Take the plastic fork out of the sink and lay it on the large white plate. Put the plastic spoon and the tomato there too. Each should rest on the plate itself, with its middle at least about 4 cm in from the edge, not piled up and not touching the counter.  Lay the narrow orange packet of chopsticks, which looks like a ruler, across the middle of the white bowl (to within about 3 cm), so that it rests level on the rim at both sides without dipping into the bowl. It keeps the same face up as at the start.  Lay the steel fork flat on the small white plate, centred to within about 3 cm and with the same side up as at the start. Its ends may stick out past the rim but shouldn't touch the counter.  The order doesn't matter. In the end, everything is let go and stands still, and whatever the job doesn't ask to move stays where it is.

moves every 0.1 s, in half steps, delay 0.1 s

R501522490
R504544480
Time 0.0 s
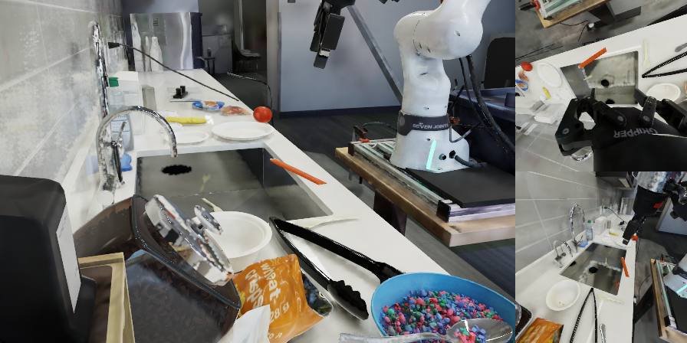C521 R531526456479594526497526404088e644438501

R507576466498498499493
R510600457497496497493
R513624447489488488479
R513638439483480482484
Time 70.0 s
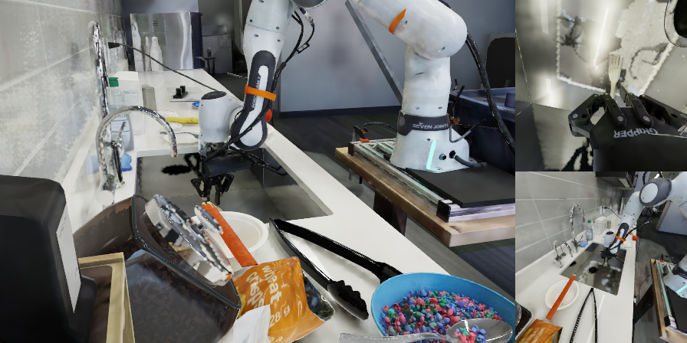C521 R467641534494599510413500450029e535484520

R496512507502500501473
R496508505502498501484
R497506501502498501489
R500506500501498498489
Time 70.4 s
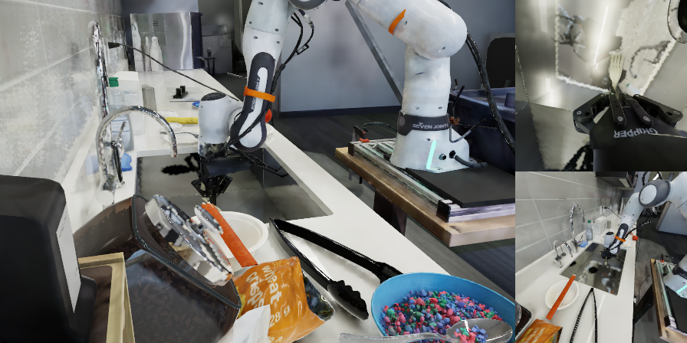C521 R466641535493599510413499450010e534485520

R503506499501498498489
R503506499
R503506499
R503506499
R503506499
R503506499
R503506499
R503506499
R504506499
R504506499
R504506499
R504506499
R504506499
R504506499
R504506499
R504506499
R504506499
R504506499
R508488494
R512470489
R520440483
R527410475
R538370468501496498490
R547338465501492498490
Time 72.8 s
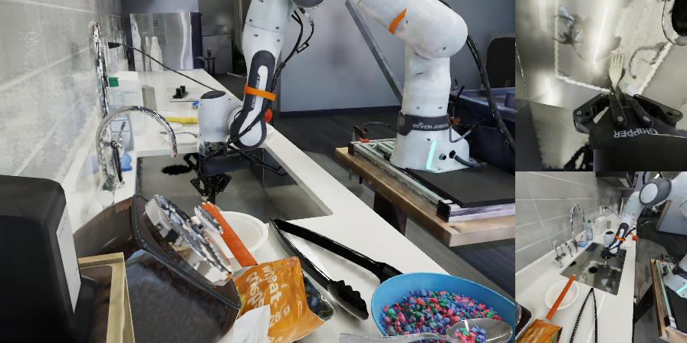C521 R465638534492599510414499449010e536482519

R561312461501486496490
R573300456500480494490
R581294452500472494490
R586294454500468494490
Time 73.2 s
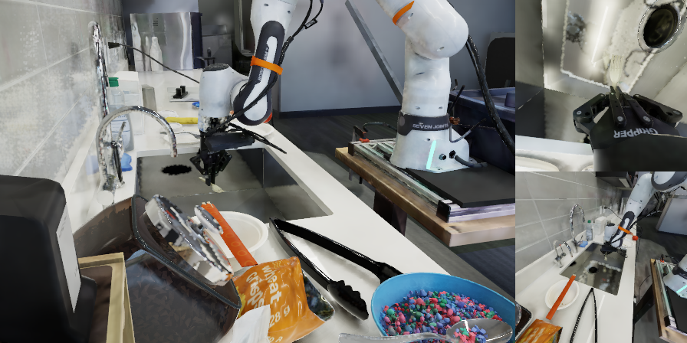C521 R467618529490599511418498443010e544466516

R591296464500464494490
R594300476500462494490
R592328528500460494490
R589356575500458494490
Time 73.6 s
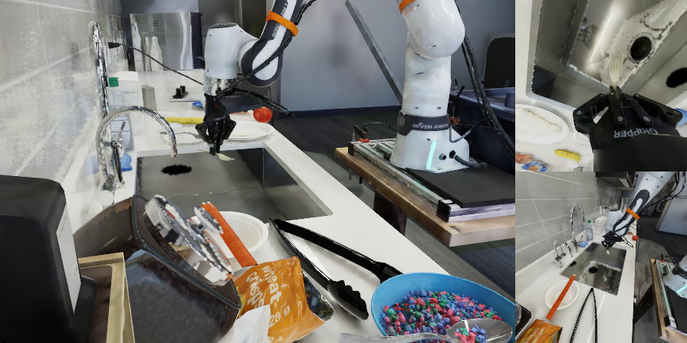C521 R472592524489599509429499429010e561448515

R582406623499458496490
R572446647499458496490
R561474654497460495490
R553486649497460495490
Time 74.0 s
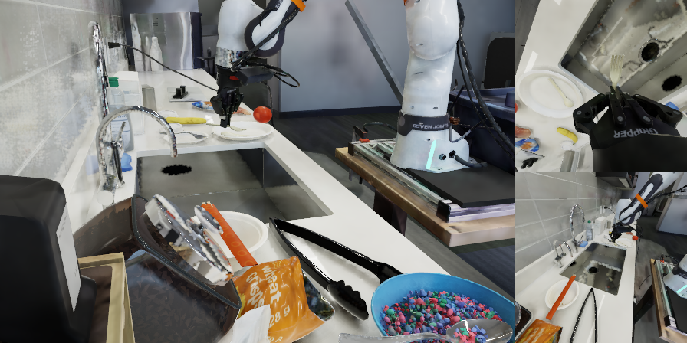C521 R479578543488599508445500416010e574440518

R541488646497462497490
R528488646496462499490
R520490645494466498490
R515490648494468498490
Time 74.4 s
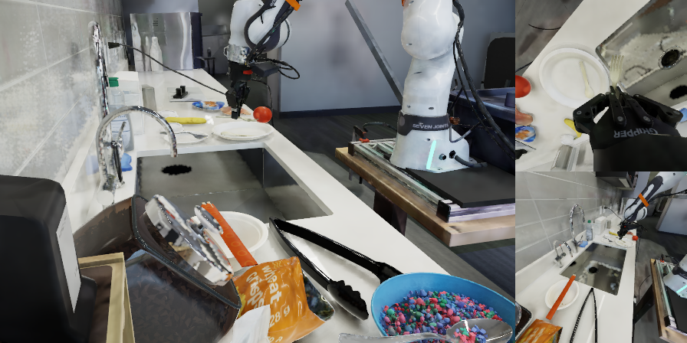C521 R485578569488599507462502408010e575441525

R511504636492476498490
R508516625492482498490
R503542587492490499490
R499562556492494499490
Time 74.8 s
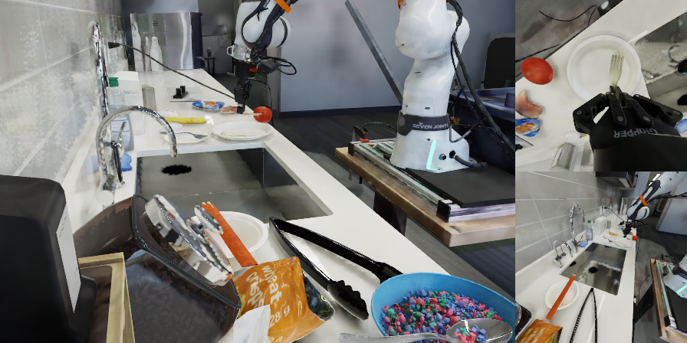C521 R488580592488599506473503404010e574446535

R495564522494496500490
R490558505495496503490
R490540499
R492526499
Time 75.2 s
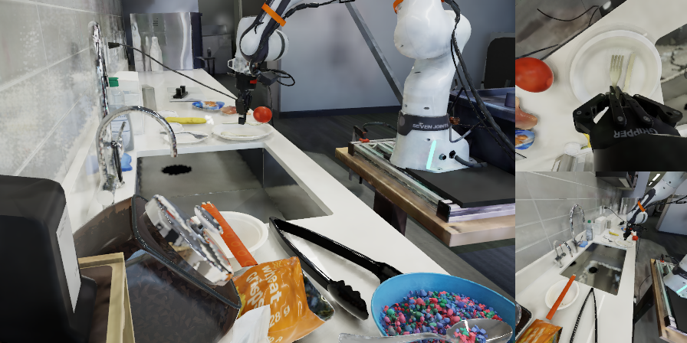C521 R489591597490599503474500403010e569452543

R494512500
R496504501
R496498501
R498494499
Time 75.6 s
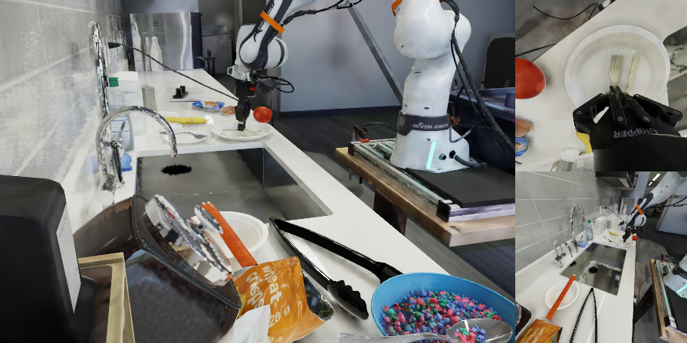C521 R488596596489599503474500403010e567455545

R498492499
R498492499
R498492499
R498490499
R501490498
R501490498
R501490498
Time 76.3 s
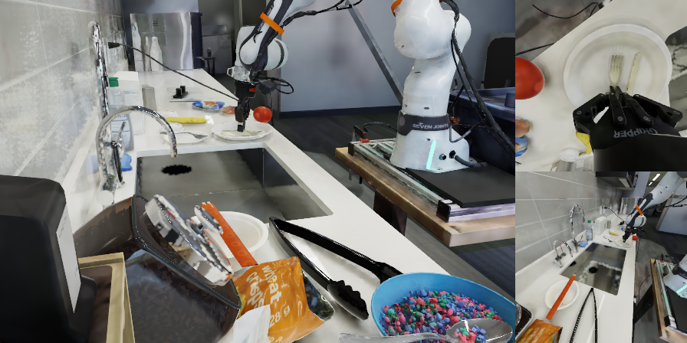C521 R488597597489599503475500403010e567456545

R501492498
R501492496
R503492497
R503492497
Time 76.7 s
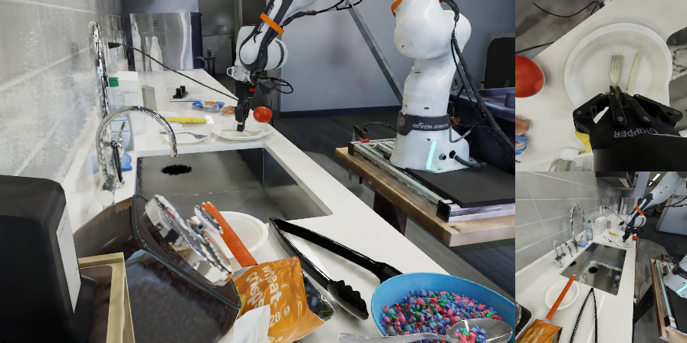C521 R488597597488599503475500403010e567456545

R503492497
R503492497
R504494495
R504496495
R506498496
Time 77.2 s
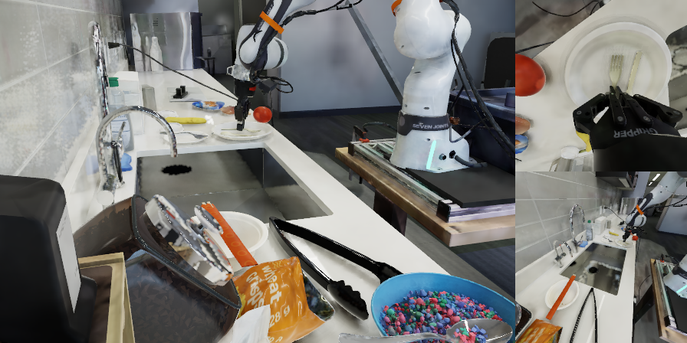C521 R487596597488599503475500403010e567455545

R504500495
R503500497
hold
hold
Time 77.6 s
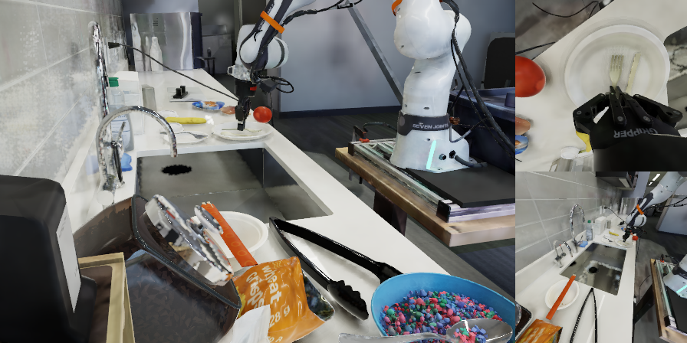C521 R488596597488599503475500403010e567455545

hold
hold
R500500500500500500522
R500500500500500500522
R500500500500500500521
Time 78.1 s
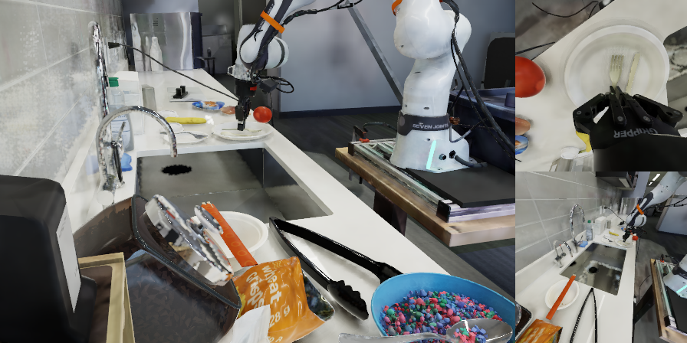C521 R488596596488599503475500403015e568455545

R500498500500500500511
hold
hold
hold
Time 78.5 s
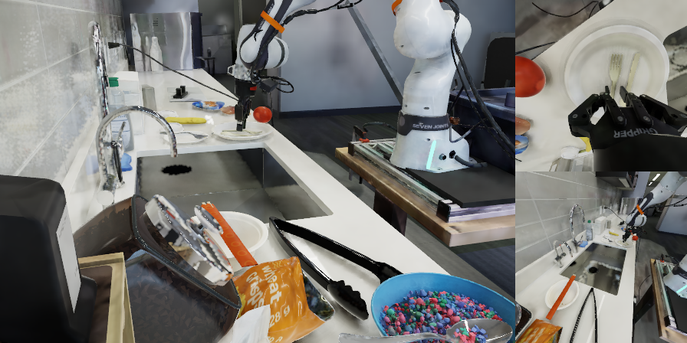C521 R488596597488599503475500403031e568455545

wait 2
R502474501
R503448503
R512414516499500497511
R520390530497500495511
R539396567497500491529
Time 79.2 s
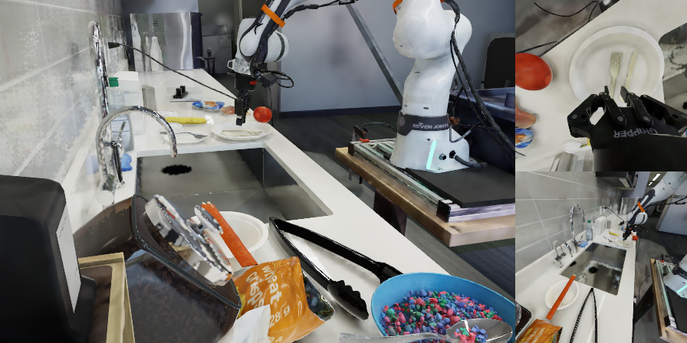C521 R488589598487599503475500403039e570452543

R553412601496500486521
R563450632495502484540
R565484649495502484530
R559514649496500486523
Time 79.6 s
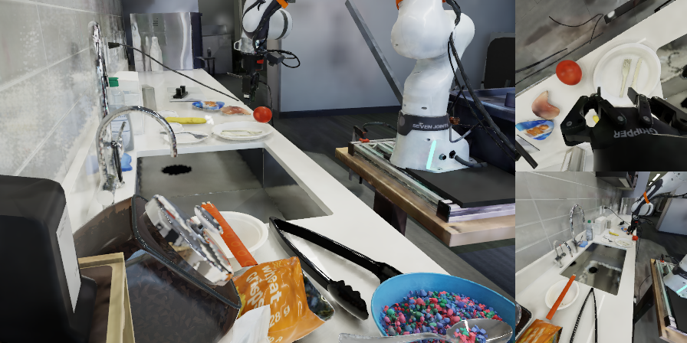C521 R497574611493600501475500403070e577448542

R550536644496500486513
R537548627497498489500
R527550612499498491500
R510540579500498494500
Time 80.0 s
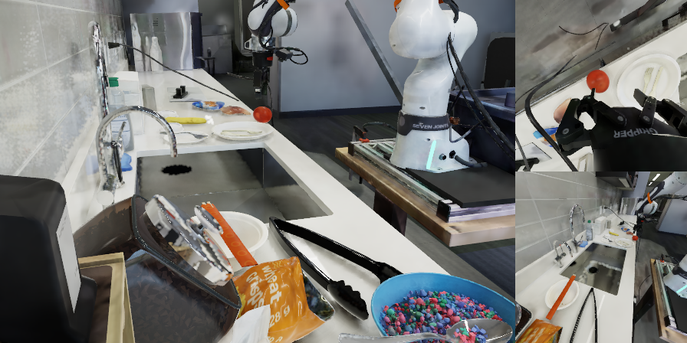C521 R507576629497600499474498404088e577452550

R500530552502498494500
R494520532502498494500
R493512523502498492500
R494510519502498492500
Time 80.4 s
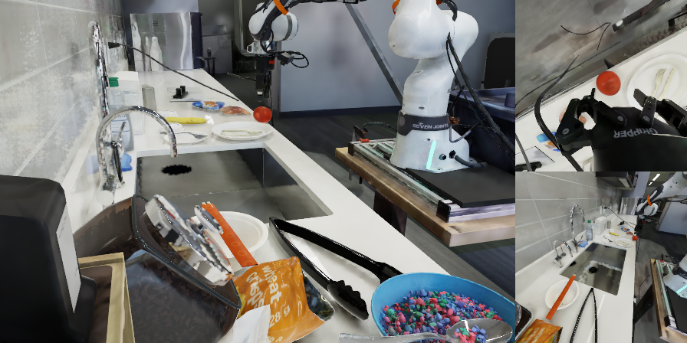C521 R509579635497600498474498403088e577457554

R494510517502498492500
R494512517502498494500
R496512513
R499508510
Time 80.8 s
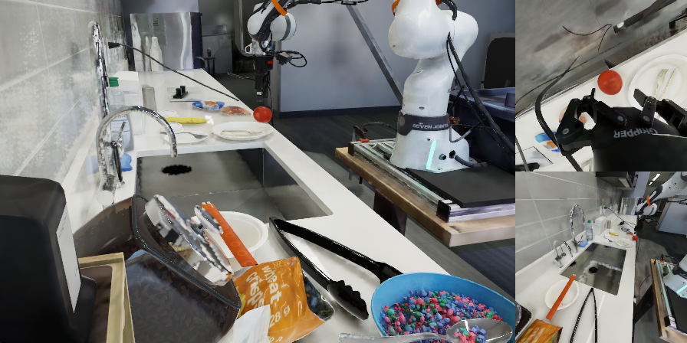C521 R508579636499600499476498403088e576458555

R501502504
hold
R503496499
R503496497
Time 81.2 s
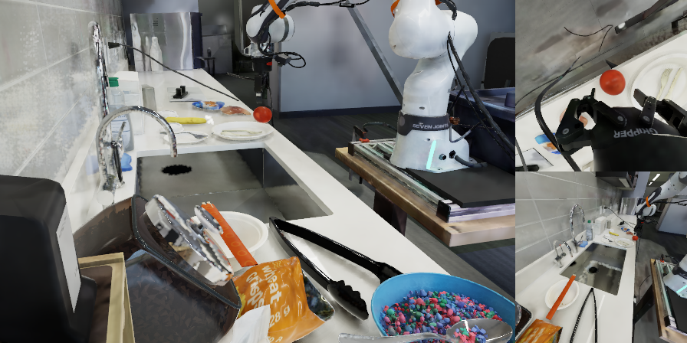C521 R508581638500600499475499403088e575459556

R503496497
R503496497
R503496497
R503496497
R503496497
R503496497
R502514494
R502532492
R503552490
R500570494
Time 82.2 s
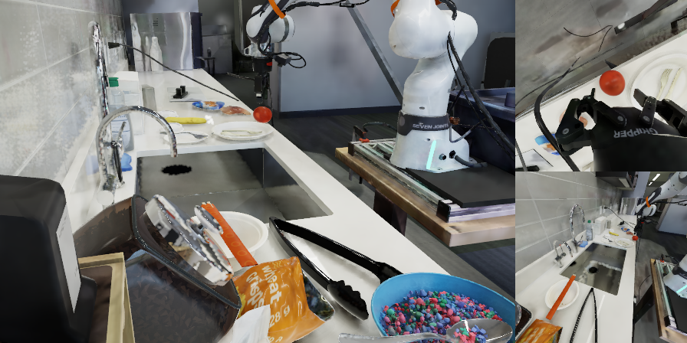C521 R508581637500600498475499403088e574460556

R496574501
R492572506
R491556508505500504500
R491540510505500504500
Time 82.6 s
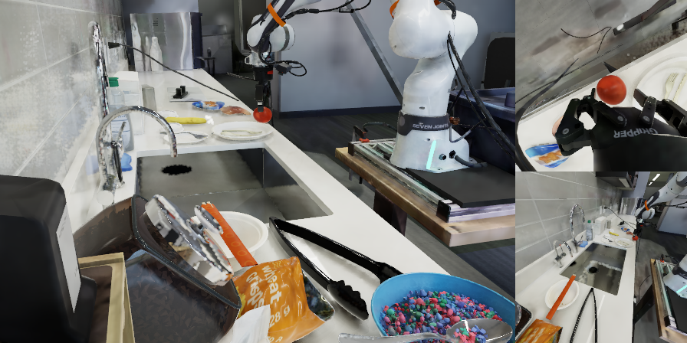C521 R509590635501600497475498403088e573462558

R491526510505502504500
R491518510505502504500
R490516511505500504500
R491518510505500504500
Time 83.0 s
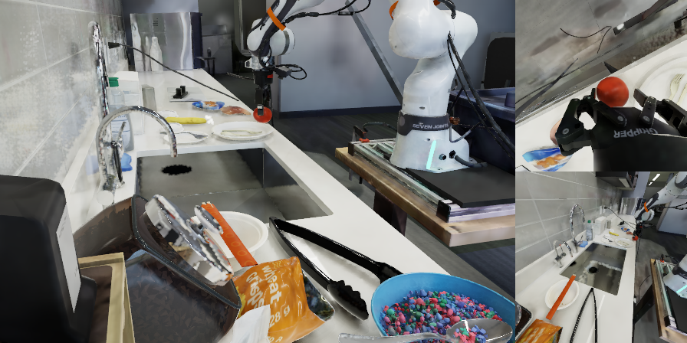C521 R509592635501600497475498403088e573464559

R491518510505500504500
R491520510
R491518510505500504460
R491518510505500504460
R491516510505500504460
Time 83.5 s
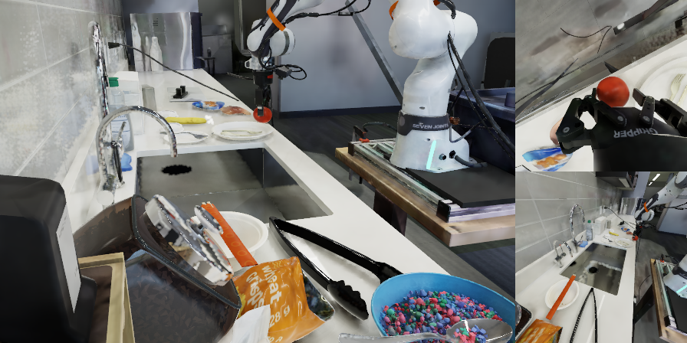C521 R509593636501600498475498403079e573464559

R491516508503500503460
R494518504503500503460
R497518503502500501460
R497518501502500501460
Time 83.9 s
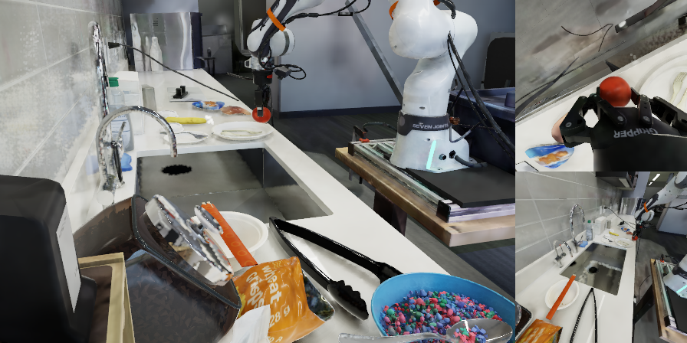C521 R508592637500600499475499403069e572464559

R500518500
R500518500
R501518498
R501518498
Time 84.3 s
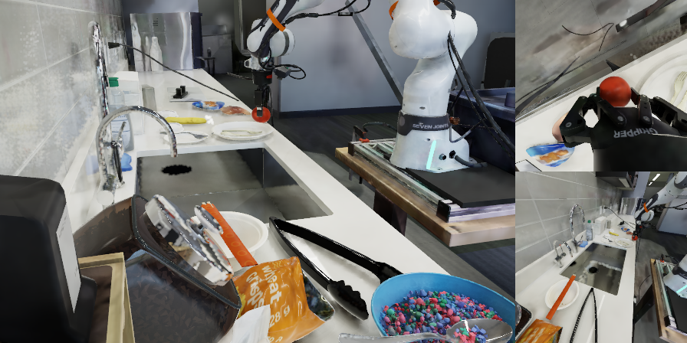C521 R508592637500600500475500403069e572464559

R501518498
R501518498
R501518498
R501518498
R501518498
R501518498
R501518498
R501518498
R501518498
R501518498
R501518498
R501518498
R501518498
R501500498
R503484499
R501458496
R500430494
R485414468
R472406438
R455424397
R446444367494500498490
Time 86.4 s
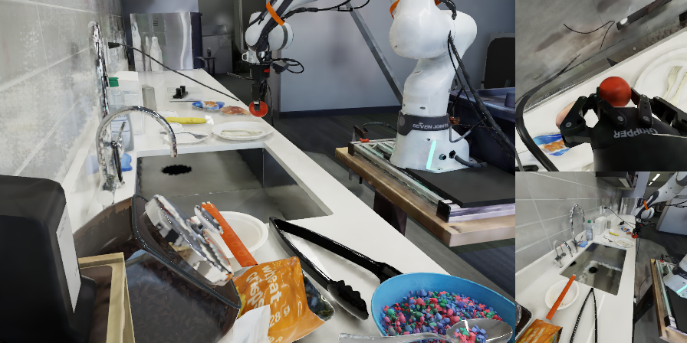C521 R504585635499600502475502403069e572461556

R449462359495500496490
R455472366
R466486390
R476496412
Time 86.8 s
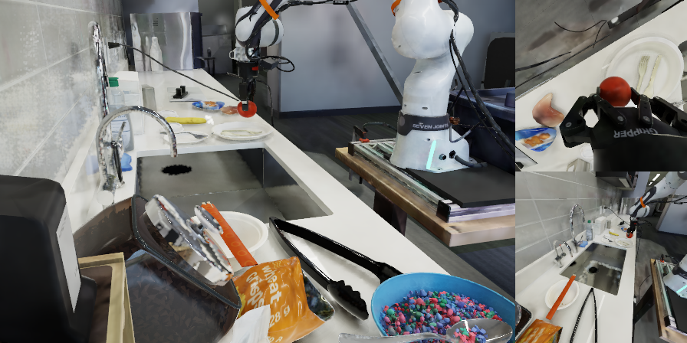C521 R493583616500600500475500403069e570456549

R491510444
R502518469
R506518487
R506518496
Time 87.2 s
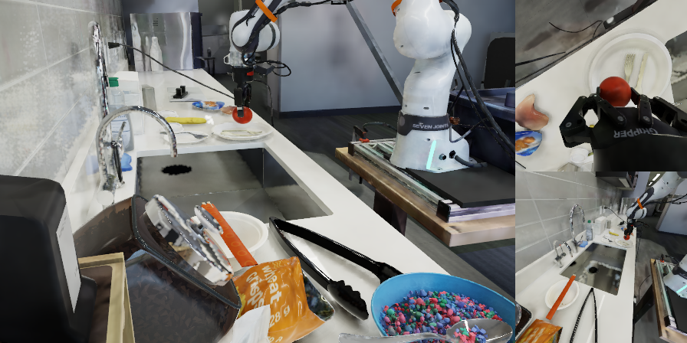C521 R490587607501600500475500403069e568456546

R502514501
R501510503
R501504503
R501500503
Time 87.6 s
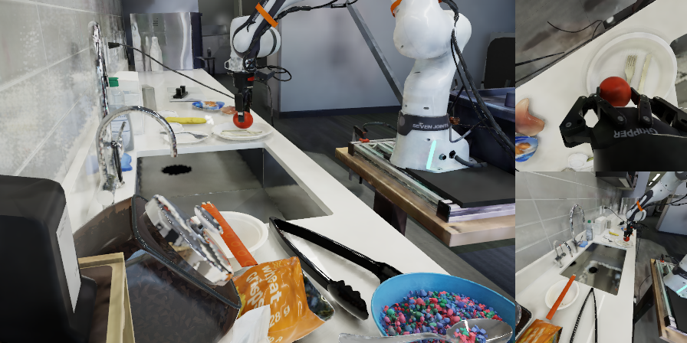C521 R491591607501600500475500403069e567457547

R501494504
R501492504
R501492504
R501492504
R501492504
R501492504
R501492504
R501492503
R501492503
R502492501
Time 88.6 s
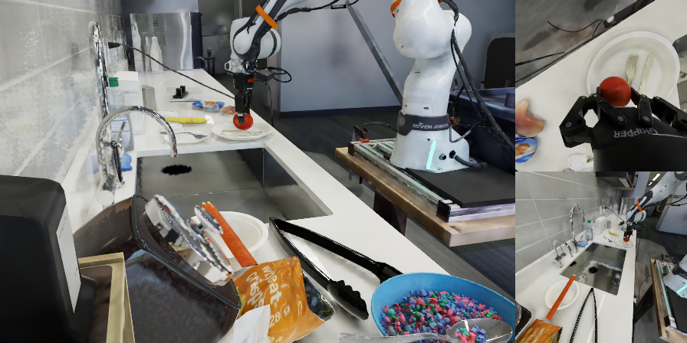C521 R491592607500600500475500403069e567458548

R500494500
R499494497
R497494497
R497494497
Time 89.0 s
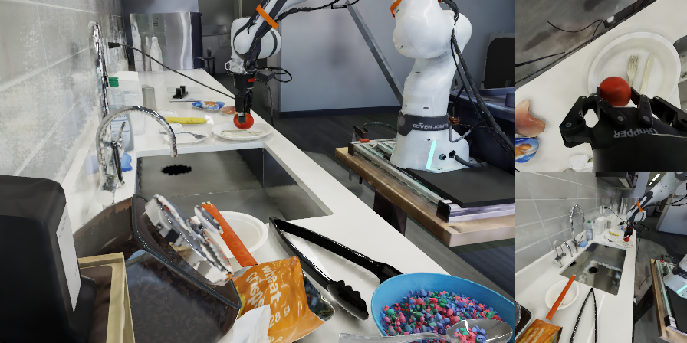C521 R491591608500600500474500403069e567458548

R499496497
hold
hold
hold
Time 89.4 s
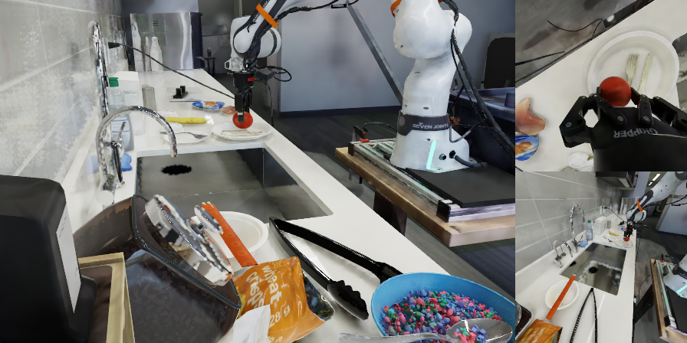C521 R491591608500600500474500403069e567457548

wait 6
R503500497498500499519
R503500499498500499519
R503500499498500499519
R501498498500500500512
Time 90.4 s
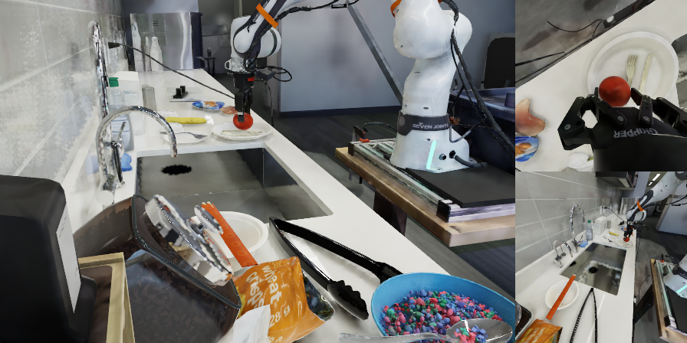C521 R491591607500600500474500403081e567457548

hold
hold
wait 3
R500478500
R500458500
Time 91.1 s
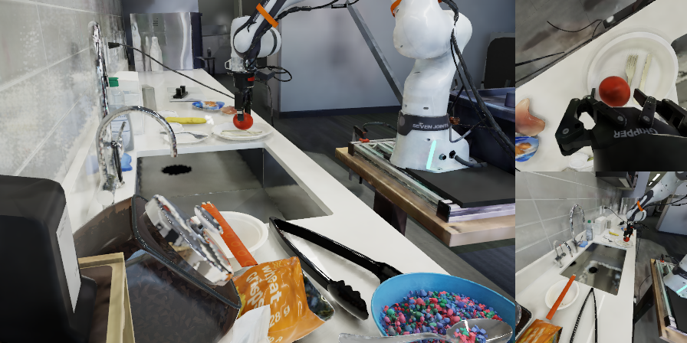C521 R491591607500600500474500403088e568457548

R503428499
R503406497
R505384491
R509372486
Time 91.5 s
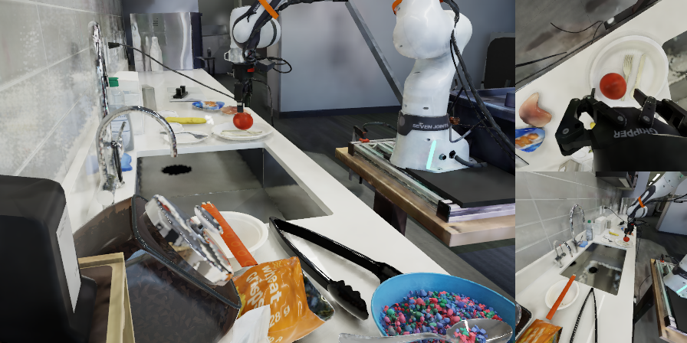C521 R491581608501600501475501403088e570453545

R514374475
R517380468
R521398461494500504500
R522416459494500504500
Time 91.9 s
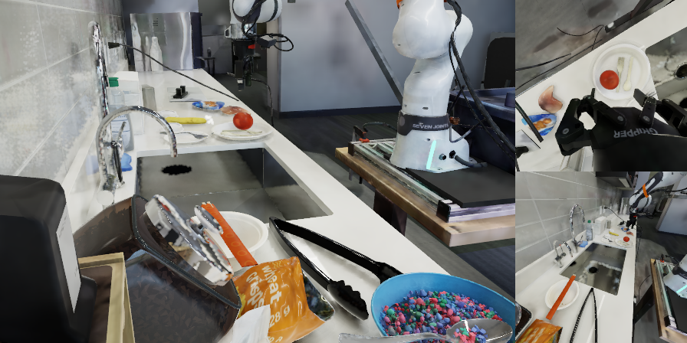C521 R492562606502600502474502403088e576446538

R517450468494500504500
R509476478494500504500
R503496484494498504500
R499506489494498504500
